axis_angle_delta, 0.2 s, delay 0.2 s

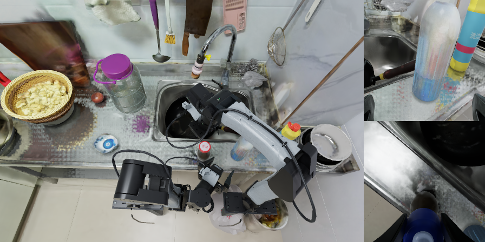R 235 -14 181, 13 17 -98, 66 -75 -4, 30. L 117 -105 115, 79 -61 -9, -60 -79 16, 87. Camera -99 35 845, 49 3 -87, 4 -100 -1

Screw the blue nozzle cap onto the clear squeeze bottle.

right position: -5.1 -11.6 6.3; rotation: 0.36 -0.56 -0.75 9.5; gripper: 1.9
left position: 4.8 -6.0 0.2; rotation: 0.40 -0.92 0.03 9.0; gripper: 8.7
